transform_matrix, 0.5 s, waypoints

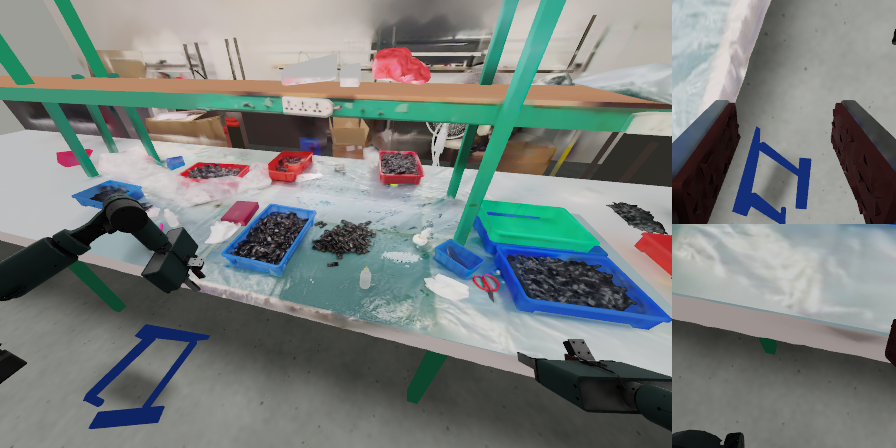R 416 -425 137, 65 -1 -76, -2 -100 0, 86. L 624 411 118, 8 -17 -98, -99 -14 -6, 35. Base. Camera 207 -1 645, 79 2 -61, 2 -100 -1
right matrix: 0.763 -0.018 0.646 0.416 -0.012 -1.000 -0.013 -0.425 0.646 0.002 -0.763 0.137; gripper: 0.086
left matrix: 0.130 -0.988 0.085 0.624 -0.975 -0.142 -0.168 0.411 0.178 -0.061 -0.982 0.118; gripper: 0.035
base: 0.000 0.000 0.000

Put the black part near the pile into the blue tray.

right matrix: 0.764 -0.019 0.645 0.416 -0.014 -1.000 -0.013 -0.425 0.645 0.001 -0.764 0.137
left matrix: 0.130 -0.988 0.085 0.624 -0.975 -0.142 -0.169 0.411 0.179 -0.061 -0.982 0.118; gripper: 0.034
base: 0.024 -0.006 -0.025
